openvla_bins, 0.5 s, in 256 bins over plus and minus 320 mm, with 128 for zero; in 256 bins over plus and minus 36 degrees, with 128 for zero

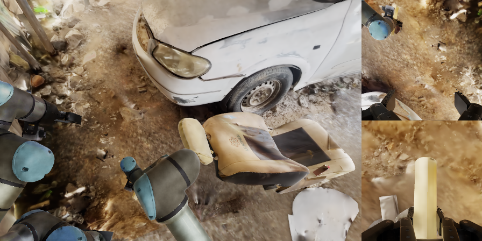R -252 396 1201, 2 59 81, -95 -25 20, 34. L -422 1 725, 1 19 98, -100 -8 3, 88. Camera 1171, 0 -63 -78

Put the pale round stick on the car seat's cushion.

153 128 88 127 135 138 1 128 128 128 128 128 128 255
